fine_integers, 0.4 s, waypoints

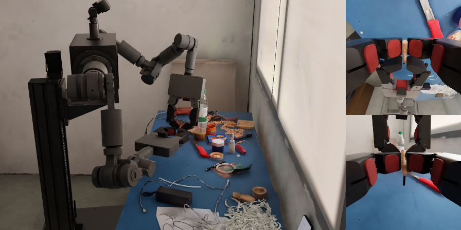R 376 91 116, 57 82 -4, 82 -57 1, 1. L 386 117 98, -18 -29 -94, 83 -55 0, 2. Camera 76 -1767 884, 13 93 -34, 99 -14 0
37600,9144,11561,-16818,-8831,-16159,140,38616,11723,9816,25904,13911,-4488,177

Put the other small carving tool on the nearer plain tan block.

36570,7730,11551,-16835,-8857,-16160,8003,38616,11636,9836,25889,13898,-4499,0
